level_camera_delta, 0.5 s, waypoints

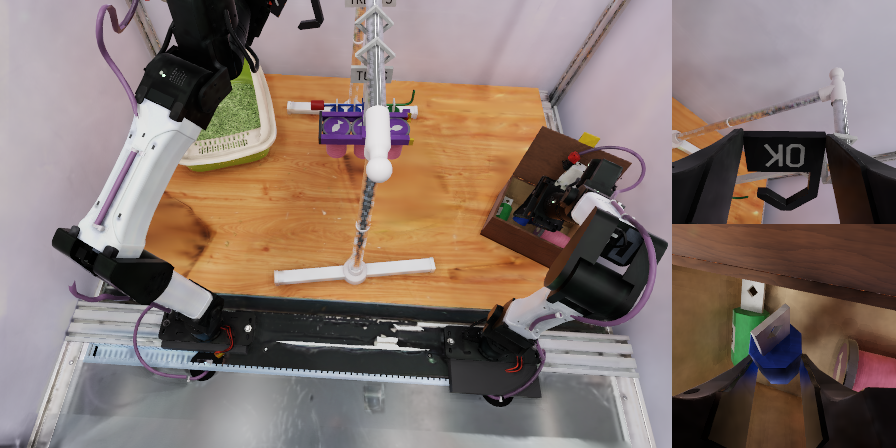R 465 861 470, -6 81 58, 90 30 -33, 31. L -111 390 607, 0 2 100, 48 -87 2, 68. Camera 921, 1 89 46, 100 -1 0

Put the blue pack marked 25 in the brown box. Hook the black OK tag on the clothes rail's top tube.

R499509491497501502485 L582429474538510421484
